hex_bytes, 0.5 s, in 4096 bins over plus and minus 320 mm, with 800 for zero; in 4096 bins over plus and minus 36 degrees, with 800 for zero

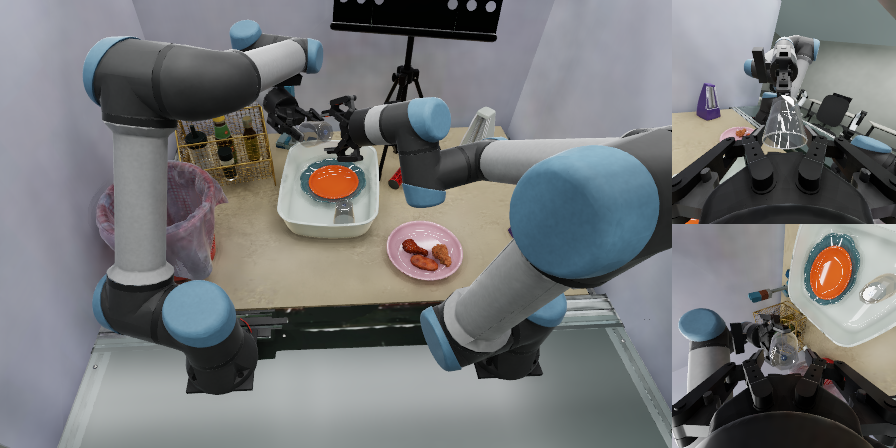R -22 551 771, -65 50 57, 13 81 -57, 66. L -65 582 806, 60 10 -80, -75 -30 -60, 57. Camera 867, -1 75 67, 100 1 0

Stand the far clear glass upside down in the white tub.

7F97FF801800800800B0D800800800800800800CD2
